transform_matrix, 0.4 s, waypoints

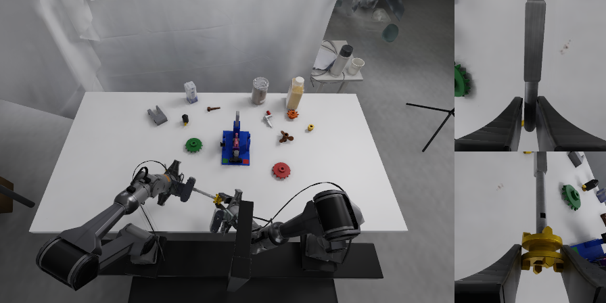R 138 44 88, 73 50 -47, 66 -31 69, 33. L 204 202 98, 43 -19 -88, -80 37 -47, 10. Camera -173 38 927, 52 -2 -85, -1 -100 2
right matrix: -0.196 0.659 0.726 0.138 0.811 -0.308 0.498 0.044 0.552 0.686 -0.474 0.088; gripper: 0.033
left matrix: -0.414 -0.802 0.430 0.204 -0.910 0.368 -0.190 0.202 -0.006 -0.470 -0.883 0.098; gripper: 0.010

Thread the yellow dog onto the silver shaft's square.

right matrix: -0.195 0.659 0.727 0.144 0.811 -0.309 0.497 0.055 0.551 0.686 -0.474 0.088; gripper: 0.000
left matrix: -0.415 -0.802 0.430 0.204 -0.910 0.369 -0.190 0.202 -0.006 -0.470 -0.883 0.098; gripper: 0.000
